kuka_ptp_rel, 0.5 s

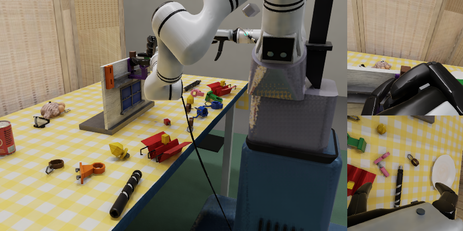R joints 6 -65 3 -93 -88 84 -3, 340 -392 188, 46 34 -82, 87 4 50, 104, tips -5 40 132, -5 160 141, -14 89 85, -32 88 81, -51 93 79. L joints -41 -104 -23 -71 122 57 94, 450 10 221, 98 -5 -21, -2 -99 15, 27, tips 13 71 134, 16 121 140, 20 86 84, 37 87 77, 56 94 73. Camera -49 878 391, 36 -86 -35, -92 -39 0

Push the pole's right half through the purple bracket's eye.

R: GRIP(104.0)
L: PTP_REL {A1 3.26, A2 1.16, A3 0.64, A4 -6.21, A5 -0.02, A6 -1.60, A7 4.34}
L: GRIP(33.4)
